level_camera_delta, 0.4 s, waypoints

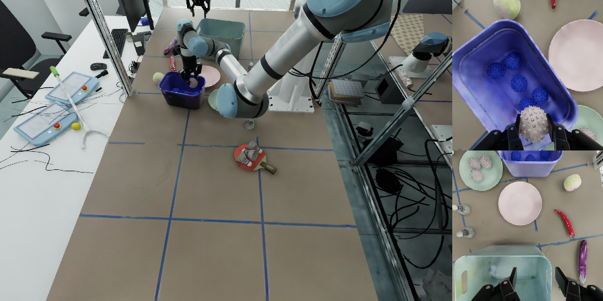R -154 672 1469, 0 100 1, -98 0 22, 70. L -179 833 1060, 0 100 0, 76 0 65, 47. Camera 988, 1 82 58, 100 -1 0

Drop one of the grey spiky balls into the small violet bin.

R500500500500500500499 L503535498500500500460
